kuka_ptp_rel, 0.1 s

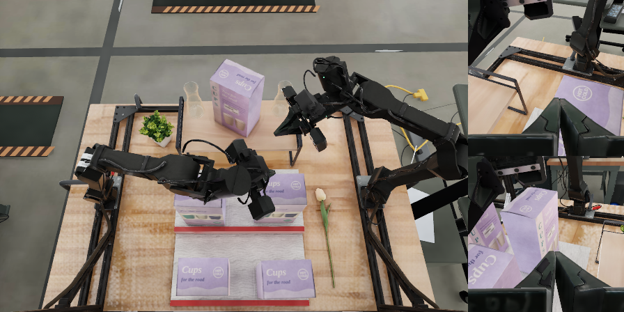R joints -32 76 74 -35 -52 -24, 74 -100 342, -37 86 -36, 93 37 -9, 0. L joints -14 112 117 -41 -32 -17, -39 -74 338, 36 -80 -48, -92 -38 -6, 0. Camera -303 11 1023, 42 1 -91, 0 -100 -1

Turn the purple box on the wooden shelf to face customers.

R: PTP_REL {A1 -0.68, A2 0.40, A3 0.63, A4 0.36, A5 -0.10, A6 0.51}
L: PTP_REL {A1 0.94, A2 -1.26, A3 -1.35, A4 0.70, A5 1.42, A6 1.11}
